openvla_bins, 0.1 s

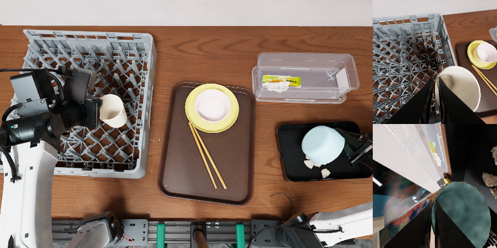R 443 25 700, -64 -64 42, -33 73 60, 6. L -234 -56 633, 21 -31 93, 97 20 -16, 9. Camera 791, -1 -34 -94

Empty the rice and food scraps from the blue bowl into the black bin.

128 128 128 128 129 127 0 128 128 128 128 128 128 0
